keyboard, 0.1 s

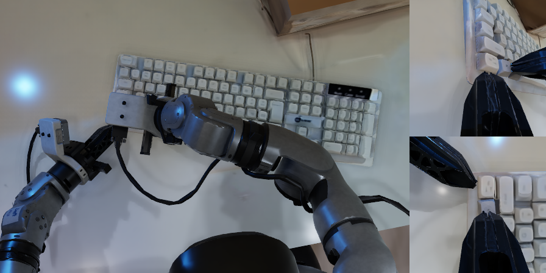R -109 923 181, -53 83 15, 14 -9 99, 0. L -153 939 168, 59 35 73, 68 -71 -21, 0. Camera 953, 0 99 16, 100 0 0

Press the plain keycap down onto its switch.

-
